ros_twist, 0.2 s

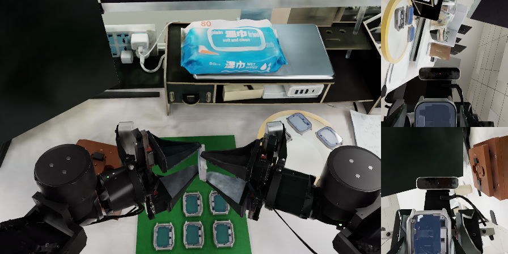R 306 -18 189, 43 90 -10, -23 0 -97, 37. L 322 2 182, 41 -91 -10, 22 0 98, 47. Camera 72 19 604, 59 -3 -80, -5 -100 0

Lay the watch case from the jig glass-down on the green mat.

right_twist: {linear: {x: 0.004, y: -0.049, z: -0.031}, angular: {x: -0.27, y: -0.03, z: 0.02}}
right_gripper: {position: 0.026}
left_twist: {linear: {x: 0.002, y: 0.077, z: -0.007}, angular: {x: 0.00, y: 0.01, z: -0.01}}
left_gripper: {position: 0.048}
